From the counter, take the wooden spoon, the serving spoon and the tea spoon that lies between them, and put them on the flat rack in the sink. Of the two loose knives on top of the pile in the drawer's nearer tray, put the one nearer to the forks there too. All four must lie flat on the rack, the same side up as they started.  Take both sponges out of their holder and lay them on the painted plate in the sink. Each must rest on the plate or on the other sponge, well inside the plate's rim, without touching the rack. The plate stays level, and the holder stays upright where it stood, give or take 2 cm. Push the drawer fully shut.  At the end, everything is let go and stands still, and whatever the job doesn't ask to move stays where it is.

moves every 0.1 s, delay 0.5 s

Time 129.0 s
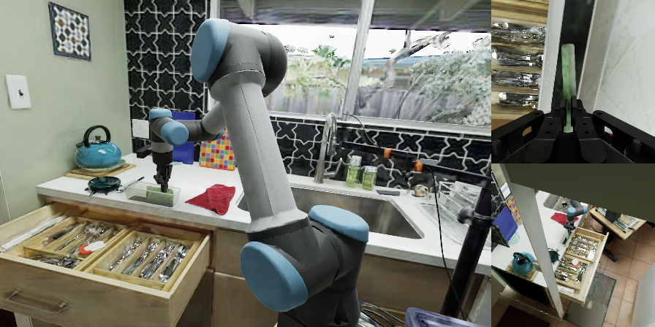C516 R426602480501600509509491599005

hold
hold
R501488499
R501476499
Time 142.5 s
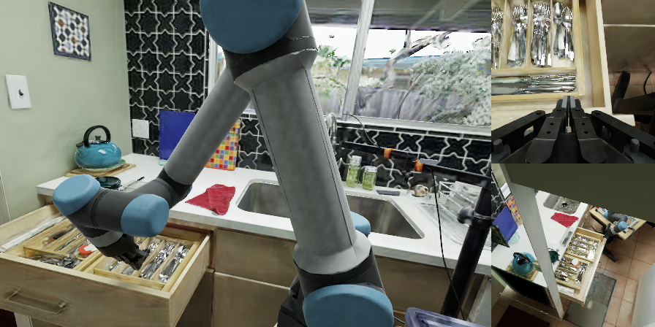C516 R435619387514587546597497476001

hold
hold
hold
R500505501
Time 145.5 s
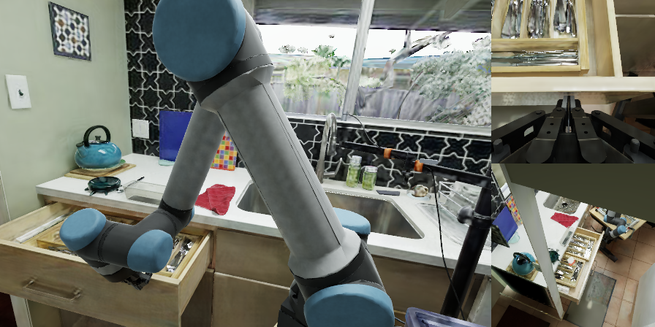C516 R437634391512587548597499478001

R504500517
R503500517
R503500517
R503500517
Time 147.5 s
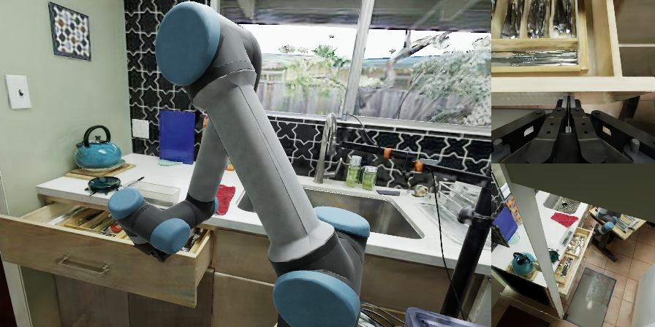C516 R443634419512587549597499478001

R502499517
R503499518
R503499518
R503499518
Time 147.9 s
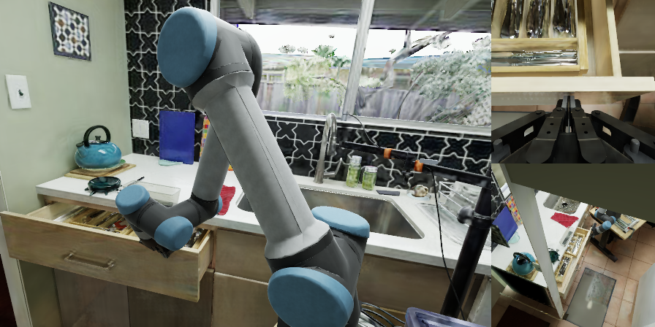C516 R445634426512587548597499478001

R502499518
R502500518
R502499518
R502499518
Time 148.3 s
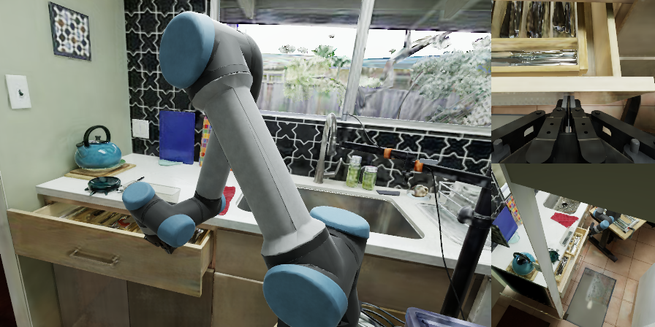C516 R446634430512587548597499478001

R502499518
R502499518
R503499518
R503499518
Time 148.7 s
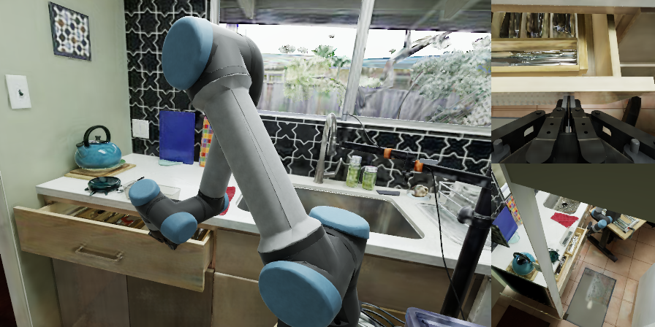C516 R447634436512587548597499478001

R503499519
R502499518
R502499518
R501499511
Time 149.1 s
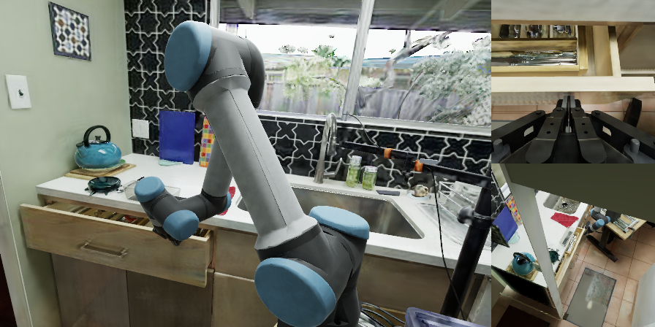C516 R449634442512587548597499478001

R501499511
R501499511
R502499514
R502499512
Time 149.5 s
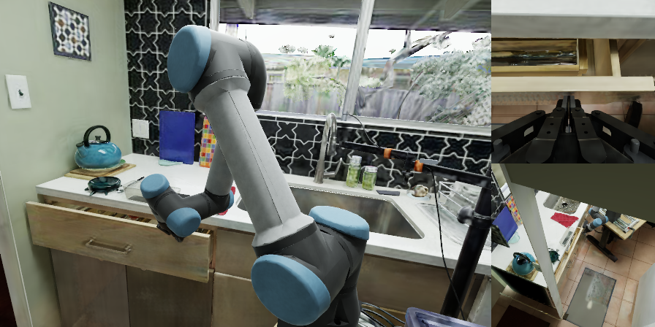C516 R450634448512587548597499478001

R501499511
R501499510
R500499510
R501499509
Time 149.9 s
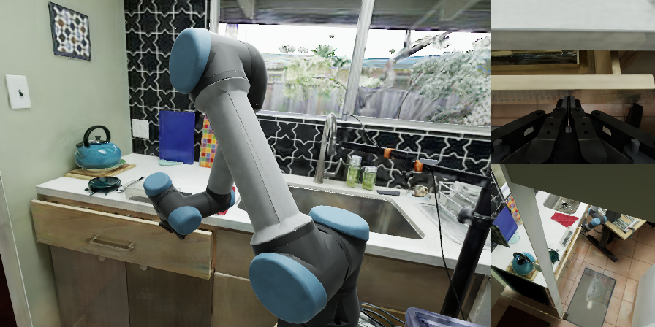C516 R451634452512587548597499478001

R500499509
R501499508
R500499507
R501500506
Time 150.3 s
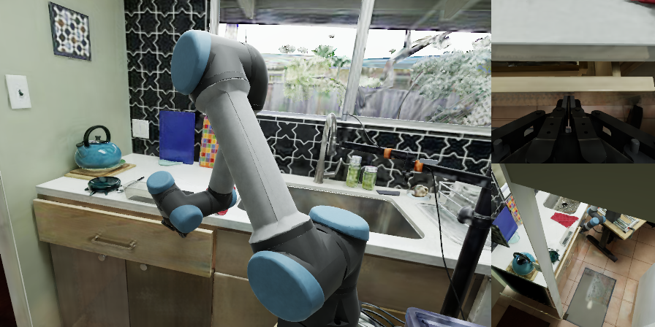C516 R451634455512587548597499478001

R500500506
R500499506
R500499506
R500499505
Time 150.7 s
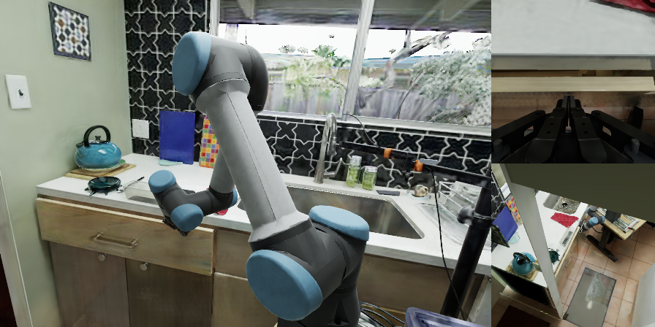C516 R452634457512587548597499478001

R500499505
R500499505
R500499505
R500499505
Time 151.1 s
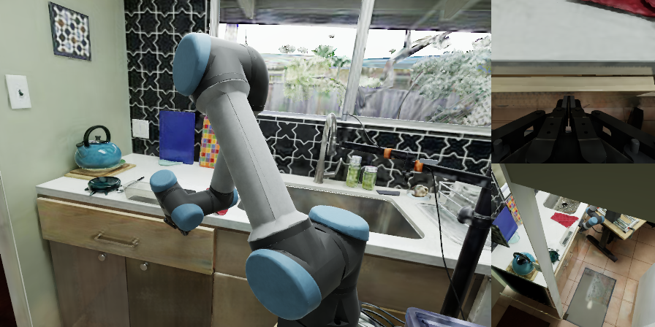C516 R452634458512587548597499478001

R500499505
R500499505
R500499505
R500499505
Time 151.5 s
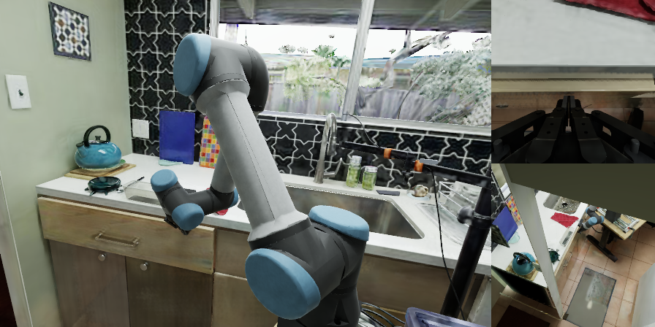C516 R452634459512587548597499478001

R500499505
R500499504
R500499503
R500500502
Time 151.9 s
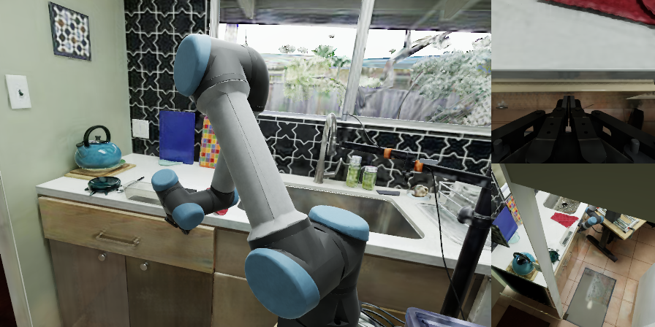C516 R453634460512587548597499478001

hold
hold
hold
hold
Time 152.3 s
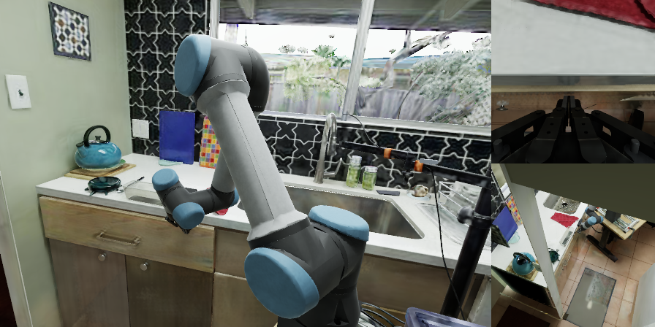C516 R453634461512587548597499478001

hold
hold
R500499501
R500499502
R500500502
R500500502
hold
R500499501
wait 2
R500500498
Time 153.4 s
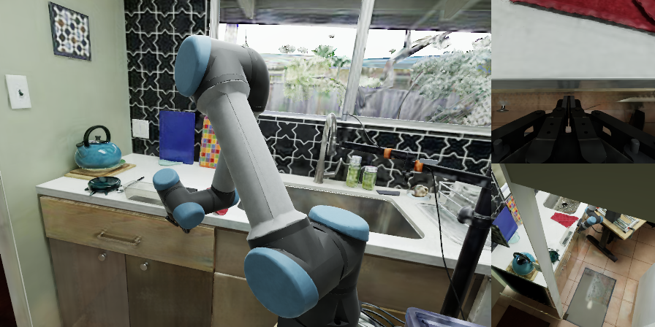C516 R453634462512587549597500478001

R499500496
R497492488500500500521
R496483480500499500521
R494475472500499500537
R494474469500500500524
R493473467500500500533
R494473467500500500524
R493472467500500500533
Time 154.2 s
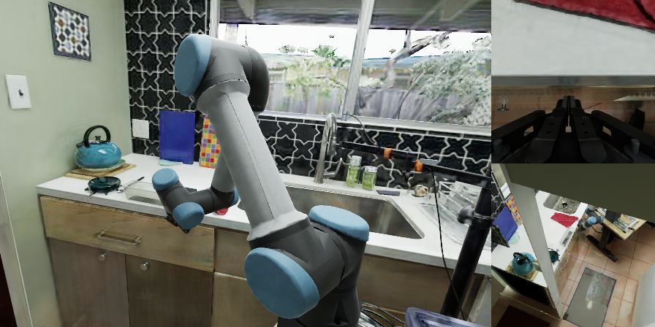C516 R452632459511587549597500478014

R494472467500500500523
R494474469500500500530
R495477471500500499519
R497486482500500499514
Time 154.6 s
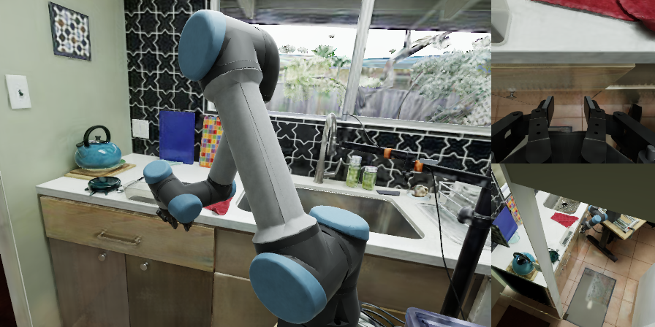C516 R450624450511587549598500478043

R500493491
R501499498
R501499498
hold
